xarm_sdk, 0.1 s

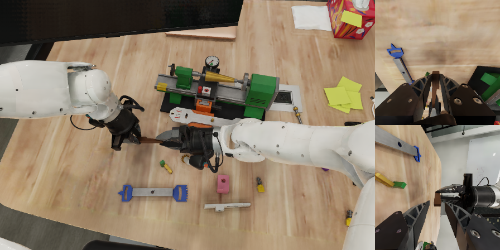R 389 98 115, 0 95 -30, -1 30 95, 33. L 386 170 100, 0 -32 -95, 100 1 0, 15. Camera 81 -15 802, 47 6 -88, 13 -99 0
right.set_servo_cartesian([389.1, 98.0, 115.2, 107.5, 0.4, 180.0])
right.set_gripper_position(354)
left.set_servo_cartesian([386.1, 170.1, 100.3, -179.9, 18.5, 90.5])
left.set_gripper_position(162)

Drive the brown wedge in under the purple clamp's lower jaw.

right.set_servo_cartesian([388.0, 106.9, 112.9, 107.5, 0.4, 180.1])
right.set_gripper_position(346)
left.set_servo_cartesian([386.3, 169.9, 100.4, -179.9, 18.5, 90.6])
left.set_gripper_position(0)
